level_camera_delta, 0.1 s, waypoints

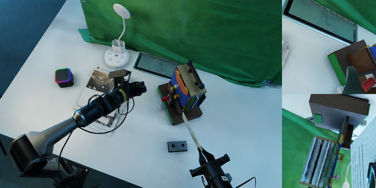R 228 841 150, -21 51 83, -91 22 -36, 4. L -13 783 403, 48 60 64, 85 -49 -17, 35. Camera 1020, 0 91 42, 100 0 0

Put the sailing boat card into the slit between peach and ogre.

R543502512494504520496 L511537508516520514501
